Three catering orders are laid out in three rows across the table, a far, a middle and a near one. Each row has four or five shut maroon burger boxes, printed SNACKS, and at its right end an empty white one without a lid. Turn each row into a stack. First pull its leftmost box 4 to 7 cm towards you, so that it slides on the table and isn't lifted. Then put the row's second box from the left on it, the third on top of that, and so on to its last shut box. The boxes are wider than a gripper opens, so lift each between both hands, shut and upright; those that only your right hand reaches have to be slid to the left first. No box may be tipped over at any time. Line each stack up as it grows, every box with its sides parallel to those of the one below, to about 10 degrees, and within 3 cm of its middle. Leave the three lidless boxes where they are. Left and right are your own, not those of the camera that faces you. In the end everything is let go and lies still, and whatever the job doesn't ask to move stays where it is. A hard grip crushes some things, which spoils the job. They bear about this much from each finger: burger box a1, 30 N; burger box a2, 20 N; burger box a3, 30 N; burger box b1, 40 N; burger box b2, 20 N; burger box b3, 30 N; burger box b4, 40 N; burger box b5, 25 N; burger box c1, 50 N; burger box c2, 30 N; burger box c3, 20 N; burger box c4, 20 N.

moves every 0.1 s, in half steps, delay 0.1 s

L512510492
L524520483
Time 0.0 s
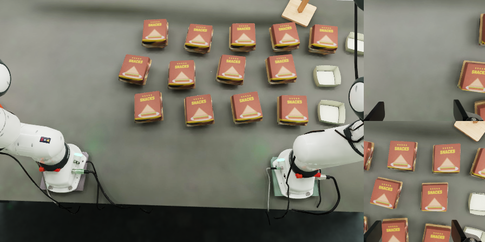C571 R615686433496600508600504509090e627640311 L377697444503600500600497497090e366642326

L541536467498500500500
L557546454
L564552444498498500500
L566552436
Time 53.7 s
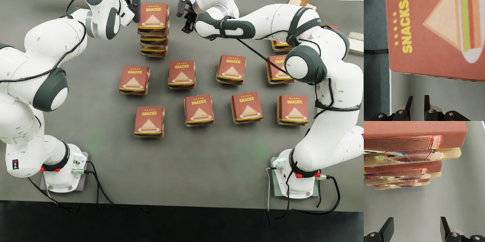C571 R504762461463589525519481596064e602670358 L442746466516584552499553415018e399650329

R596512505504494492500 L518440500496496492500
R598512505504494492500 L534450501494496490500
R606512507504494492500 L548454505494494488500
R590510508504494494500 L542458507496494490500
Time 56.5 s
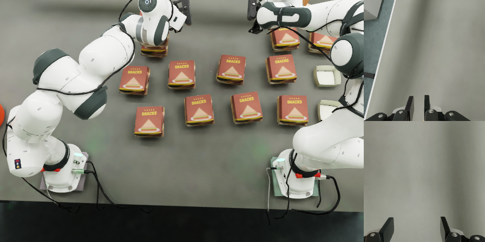C571 R587774469476594524508478597064e632659353 L501756461532582548518544412018e423670333

R594504497502494494500 L527566537516490510500
R596504497500494494500 L527568539518490512500
R604504497500494494500 L527574539520488513500
R590502496500494494500 L521560537518490512500
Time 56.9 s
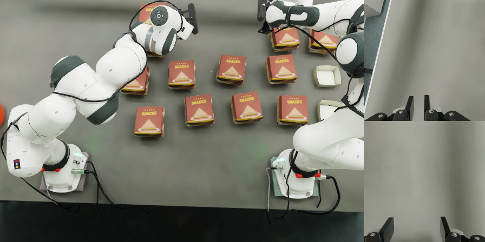C571 R599776470477594524506477597064e636659352 L506767462527581553518549415018e430679333

R594504497500494494500 L523558537518490512500
R596506497500494494500 L523556537518492512500
R606508499500494494500 L521558537518492512500
R592508499500496494500 L517546536516492510500
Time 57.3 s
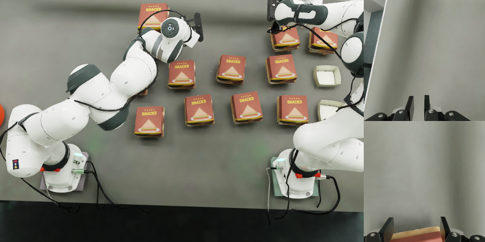C571 R611776470479595523505477597064e640659352 L510777463521579558518555418018e436690332

R596510501500496494500 L511536532512494508500
R598512503500494494500 L507524530512494506500
R606512505500494494500 L503516530510494504500
R590512506500494494500 L499510528508494504500
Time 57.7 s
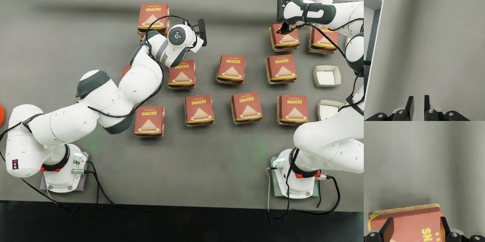C571 R623778470481595523504477597064e643659351 L512783464518577561517559421018e439698332

R594512509502494496500 L497506524506496504500
R596514513502494496500 L495504522506496502500
R607516517500494494500 L493504522504496502500
R591516518500494496500 L491504522504494502500
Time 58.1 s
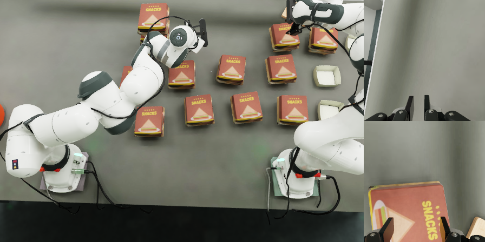C571 R635778469483596523503477597064e646659350 L513783464518576562517560422018e440700332

R587518520500494496500 L491504522504494502500
R579520520500494496500 L492504518504496502500
R577522520500494496500 L496506514
R573522520500494496500 L498504508
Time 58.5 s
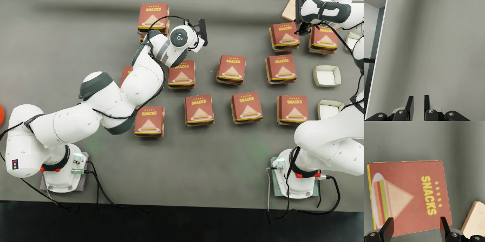C571 R645779470484596523502477597064e649660350 L512783466516575564518562423018e440701332

R567520518500494496500 L500502504
R559520518500494496500
R552518517500494496500
R548518517500494496500
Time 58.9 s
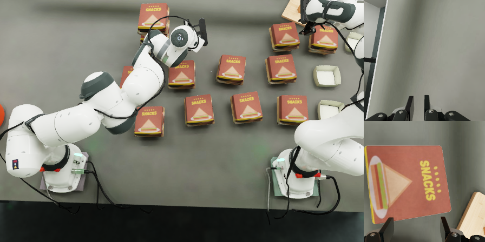C571 R651779471484596523502477597064e651661351 L512784467516575565518562424018e440702333

R548518515500494496500
R548518515500494496500
R550518513500494496500
R544518513500494496500
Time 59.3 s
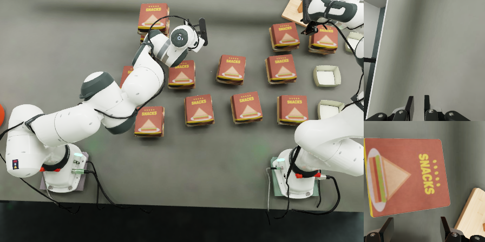C571 R654780471484596523501477597064e652662351 L512784467516575564518562424018e440702333

R538516513500494496500
R534516513500494496500
R530516511500494496500
R528514511
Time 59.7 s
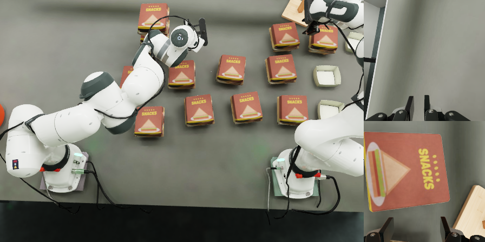C571 R656780471485596523500477597064e653663351 L512784467516575564518562424018e440702333

R520512507
R510506506
hold
R498496498
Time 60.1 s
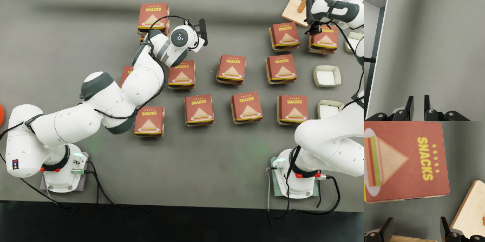C571 R660782473485596523498477597064e654665353 L512784467516575564518562424018e440702333

R496494496
R496496496
R496496496
R496496496
R496496496
R498496496
R498496494
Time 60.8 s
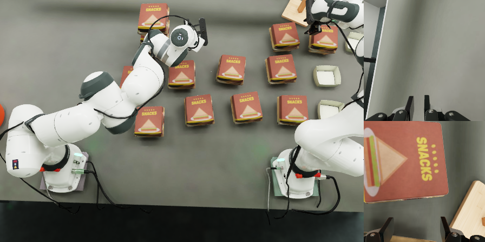C571 R659782473485596523498476597064e655665353 L512784467516575564518562423018e440702333

R500496494
R500496494
R500518494 L498518500
R500538494 L498534500
R500568494 L498558500
R502592498 L500574506
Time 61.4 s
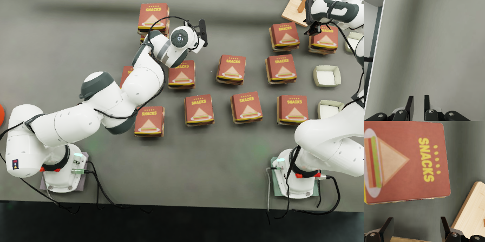C571 R659784472485596522498477597064e655666354 L512786466516576563518561423018e440702333

R502606504 L500580512
R496614510 L503586520506500498500
R490616512 L507588522508500498500
R478594513502504502500 L513572524508500498500
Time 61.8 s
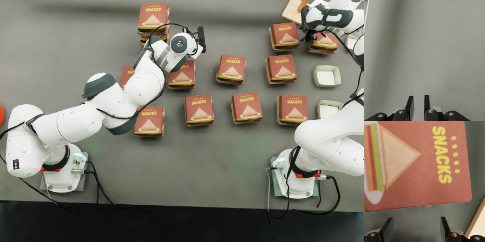C571 R658796470485597521497478598064e656670357 L510797464515577562517559421018e441706334

R468572515 L517554526508502496500
R452542513502506508500 L519532523508502496500
R438524512502510512500 L517516524506502496500
R422514510502510514500 L515506522506502496500
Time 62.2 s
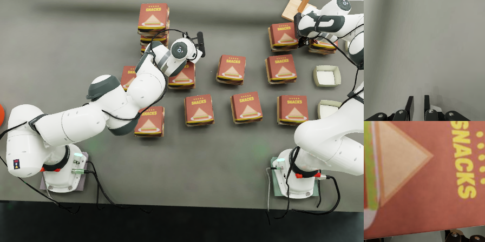C571 R653805470484596521497478598064e656674361 L510805464514577562517560422018e441712335

R408512507502510516500 L515504520506502496500
R404514503502510516500 L513506520506500496500
R400514501502510514500 L510506518506500496500
R400514499502508514500 L508508518
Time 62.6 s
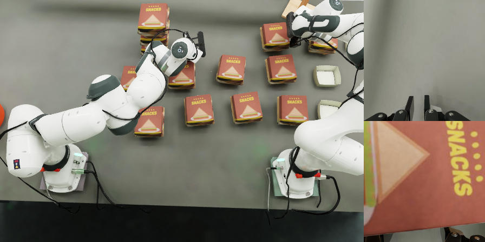C571 R641805470479596521499478598064e654674361 L511805465515576563517561422018e441713335

R398512499502508512500 L506508514
R422512500502508510500 L504504510
R422510500502510510500 L502500504
R418510498502510512500 L502496500
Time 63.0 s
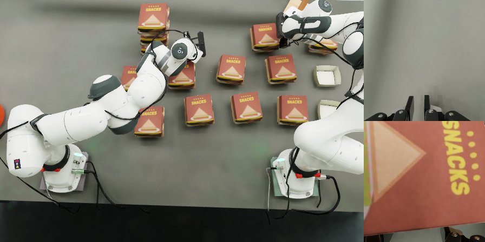C571 R627806470476595521499478598064e651674362 L512806467516575564518562424018e441716337

R408508497502510512500 L500494498
R426508498500508510500 L498496496
R422510498500508510500 L498498496
R418508498500508510500 L498500494
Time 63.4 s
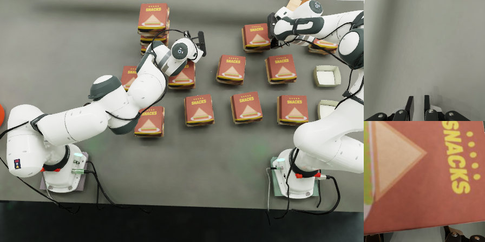C571 R616806469473594521500478598064e648674364 L512806468516574565518562424018e441716337

R406508499502510512500 L498500494
R424510500502510510500 L498500494
R420512498500510512500 L496500496
R418512498500510512500 L494500496
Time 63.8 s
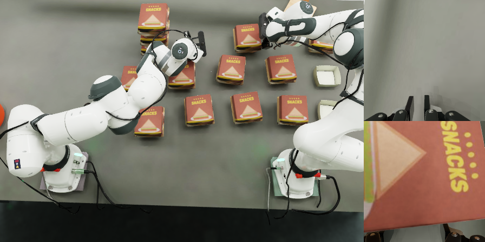C571 R604805469471593521501478598064e644674365 L513806467516574565519562424018e441716337

R408512501500508512500 L494500498
R424514502500508510500 L494500498
R420514502500508512500 L494500498
R416514504500510512500 L496500496
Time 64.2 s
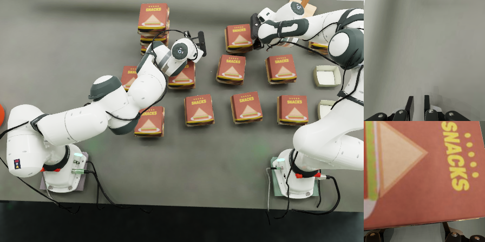C571 R592805467469593521501478598064e640674365 L512806468516574565518562424018e441716337

R406514507500510514500 L496500496
R422514508500510512500
R418514508500510512500
R414514512500510512500
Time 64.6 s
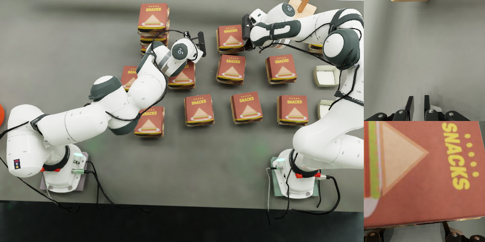C571 R581805466466592521502478598064e636675367 L512806467516574565518562424018e441716336

R402514515500510514500
R420514516500510512500
R416516516500510512500
R412516516500510512500
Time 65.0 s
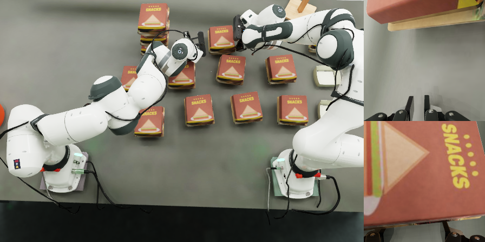C571 R569805465464591521502478598064e631676368 L512806467516575565518562424018e441716336

R404516517500510514500
R422516516500508512500
R418516516500508512500 L506502498
R414516518500510512500 L510502500
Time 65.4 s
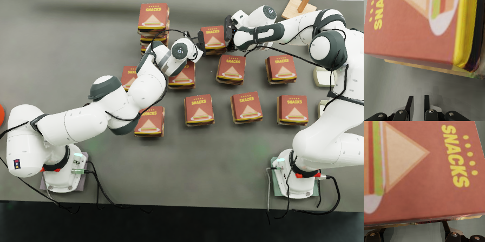C571 R557805464461590521503478598064e626678369 L512805467515575565518562424018e441716336

R426516518500510512500 L512502500
R443516520500510510500 L516502502
R463518519500510508500 L522500503
R479518521498510508500 L522498505
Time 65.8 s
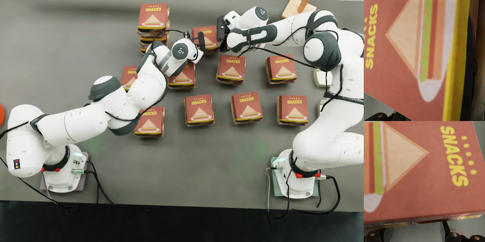C571 R548805464459589521503478598064e622680370 L512806466515575564518562423018e441716336

R482516518498510508500 L522496507
R484504516498510508500 L522486507
R484494516498510508500 L520478509
R484468514498510508500 L518454508
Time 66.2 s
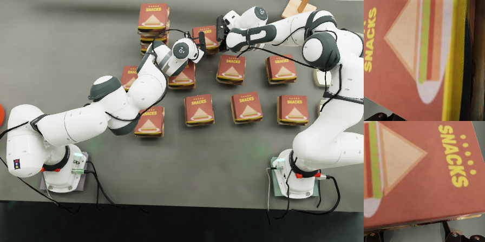C571 R547805465459589522504478597064e622681370 L513805466515576564517561423018e441715336

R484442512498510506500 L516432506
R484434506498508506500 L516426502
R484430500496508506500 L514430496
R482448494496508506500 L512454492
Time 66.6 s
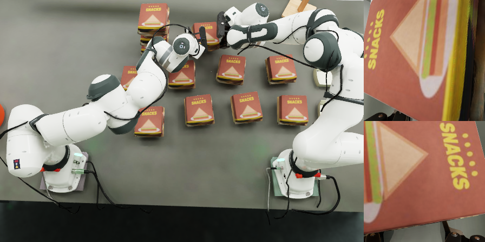C571 R548800467460588523504476597064e622679369 L513798468515575564519562424018e441713336

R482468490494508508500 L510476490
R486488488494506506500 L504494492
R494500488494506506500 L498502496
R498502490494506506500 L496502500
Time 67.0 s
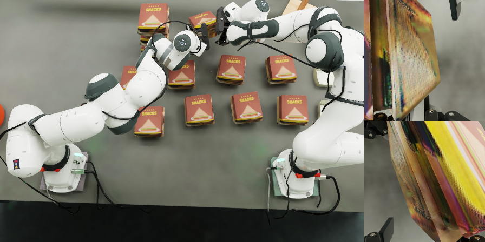C571 R545794467459588523505477597064e622676367 L515793467516575564519561423018e441709335

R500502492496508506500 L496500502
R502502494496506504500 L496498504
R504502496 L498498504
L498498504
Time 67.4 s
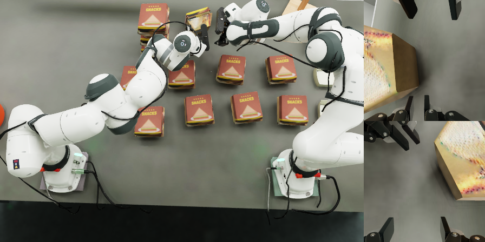C571 R545795466458588522507479597064e622676367 L515794467516575564518561423018e441709335

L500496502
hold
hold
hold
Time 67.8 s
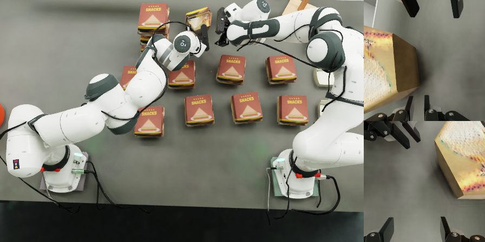C571 R545795466457588522508479598064e622676367 L515793467516575564517562424018e441709335

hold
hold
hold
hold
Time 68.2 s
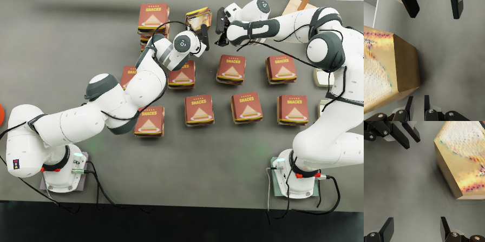C571 R545795466457588523508479597064e622676367 L515793467516575565518562424018e441709335

hold
R502484500500506502500 L498486488498500498500
R504468498500512504500 L493470478
R508434494500526508500 L487436450498500492500
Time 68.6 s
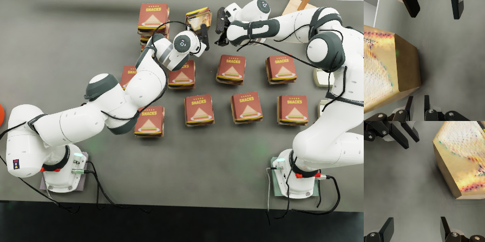C571 R545794467457587523510479597064e622675367 L515792467516575565518562424018e441708334

R512406490500536510500 L482406426498502490500
R518388486498542512500 L465398399496502486500
R519378481498544512500 L451402379494502486500
R512402490498542510500 L437426378494502484500
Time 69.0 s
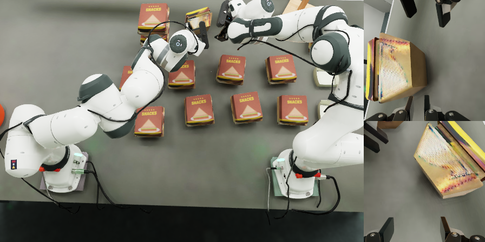C571 R546781467456584532529480593064e622668361 L514779460521572566523562425018e440696327

R502430502498538510500 L431450384494502484500
R492454512498534508500 L429464396494502484500
R490480516500524506500 L446478429496502488500
R475492539500528508500 L456478443496502490500
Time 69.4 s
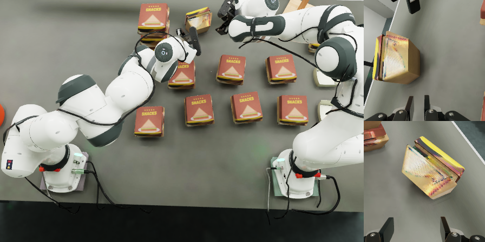C571 R546769467459582539548483586064e619661354 L506771444527571565528559424018e434678317

R462496559500536510500 L465472455498502488500
R446494580500544514500 L477474471500502490500
R431490594502546514500 L486476484500502494500
R421496604502546516500 L492480496
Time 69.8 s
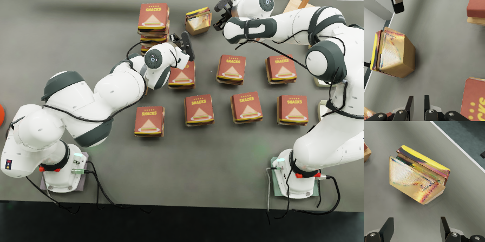C571 R544767472463581546566487574064e612661353 L501770436530571564530557423018e429671315

R419504610502546516500 L498480506
R419516614504544514500 L502482508
R419526614504540512500 L502484510
R429530598502530508500 L504484508
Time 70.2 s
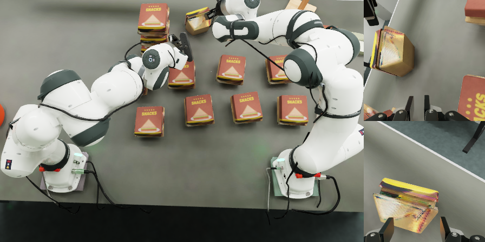C571 R535763483469578555584494555064e599667354 L500770436530571564530556423018e427669315

R427536596502524506500 L506488508
R425538598502522504500 L506490506
R425538598504520502500 L506494504
R427556594506514500500 L504498504
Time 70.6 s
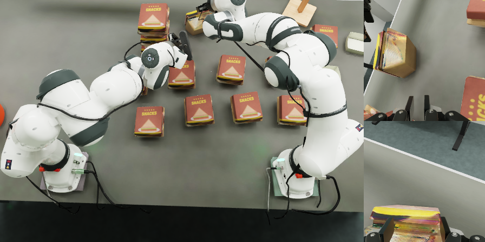C571 R528766494475577559592500540064e589679357 L500768436531570564530556423018e427669315

R426572588506508500500 L502502504
R438584572506502498500 L500504504
R450588557506498496500 L498504502
R467570527506496496500 L498504502
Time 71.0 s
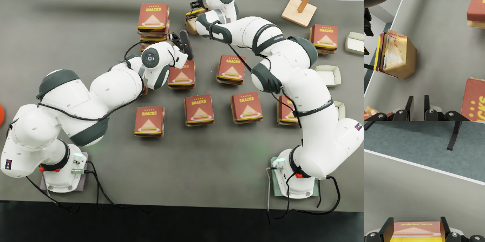C571 R523773503478576561594502533064e584693362 L501767436532570564530556423018e427669315

R480550499504496496500 L498504502
R489526476504496496500 L498504502
R495512460504496496500 L498504502
R499510448502496496500 L498504504
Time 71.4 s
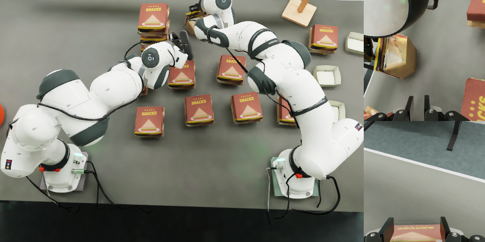C571 R522780505477575562595501533064e583699364 L501767436532570564530556423018e427669315

R502510438500496494500 L500504504
R506512432498496494500 L500502504
R508512432496494492500
R510512434496494492500
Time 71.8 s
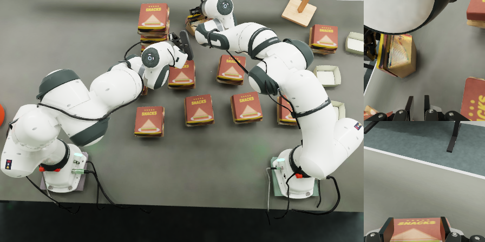C571 R523780499477574563595502532064e582694361 L500768436531570564530556423018e427669315

R510508436498494492500
R508506438500494494500
R508506438500494494500
R507504446500492494500
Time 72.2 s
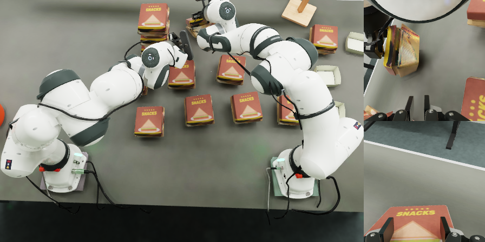C571 R525780493478574563595502532064e582687358 L500768436531570564530556423018e427669315

R503502454500492492500
R495490472500492492500
R490480484500492492500
R486476494500492492500
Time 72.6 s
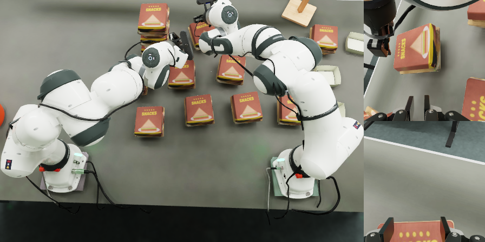C571 R527780488478575563595502531064e583683355 L501768437531570564530557423018e427669315

R488478498500492492500
R488488498500492492500
R488492498500492492500
R486492500500492492500
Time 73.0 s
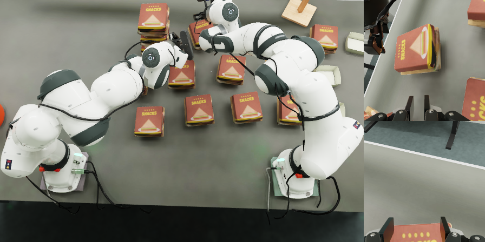C571 R527775488477574563595503531064e583681355 L501768437531570564530557423018e427669315

R486492502500492490500
R486488504500492490500
R484490504500492490500
R482494502500492492500
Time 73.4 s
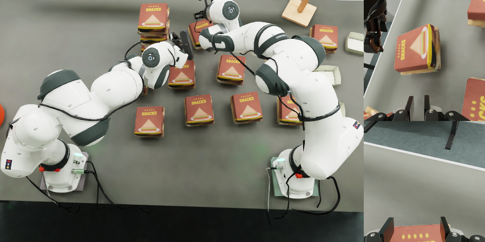C571 R527774489478574563595503531064e584680354 L501768437531570564530557423018e427669315

R482500500500492492500
R482502500500492492500
R482504500500492492500
R482504500500492492500
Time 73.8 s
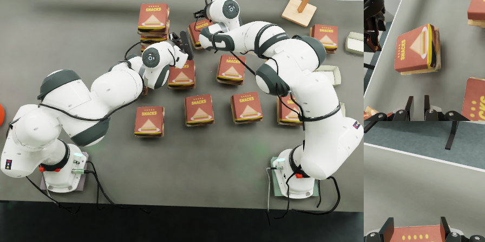C571 R527773489478575563595503531064e584680354 L501768437531570564530557423018e427669315

R484502502500492492500
R488502504502494494500
R494504506502496496500
R498508508
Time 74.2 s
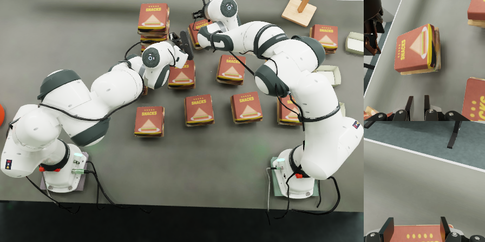C571 R525772488478576561594500534064e583680353 L501768437531570564530557423018e427669315

R500510508
R500508508
R500506506
R500502504
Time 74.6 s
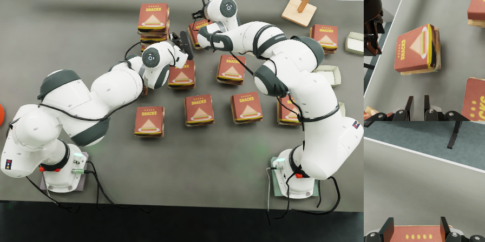C571 R525773489478576561594499535064e583681354 L501768437531570564530557423018e427669315

hold
hold
hold
hold
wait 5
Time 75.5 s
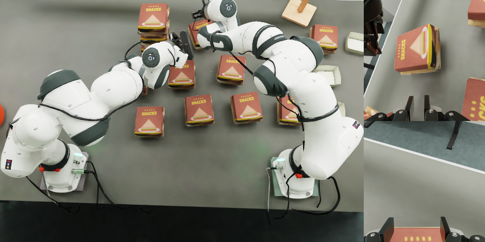C571 R525773489478575562594499535064e583682354 L501768437531570564530556423018e427669315

hold
R492514510496500500500
R485528524492500498500
R477552541488500496500
R470570557486500496500
R470572559488500496500
R473580547494500498500
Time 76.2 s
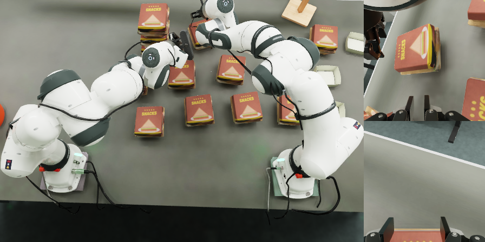C571 R523779493480580557594499535064e582687358 L501768437531570564530556423018e427669315

R479582533
R488566502498506502500
R497544478498510502500
R507518462500518502500
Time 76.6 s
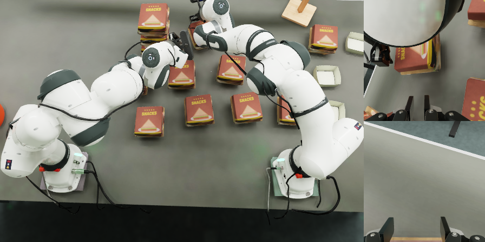C571 R522791496481581556594499535064e581698362 L501768437531570564530556423018e427669315

R519500447500526500500
R528496433498532500500
R536496423496534498500
R536496427494530500500
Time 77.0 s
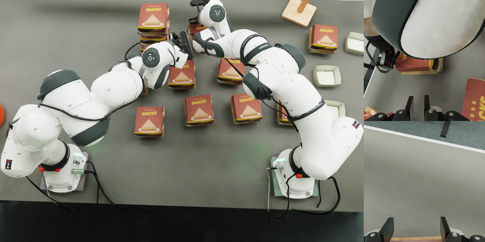C571 R523792493486579559597499525064e577698358 L501768437531570564530556423018e427669315

R536496437494524500500
R531482463494516502500
R528470487494512502500
R528442499494506502500
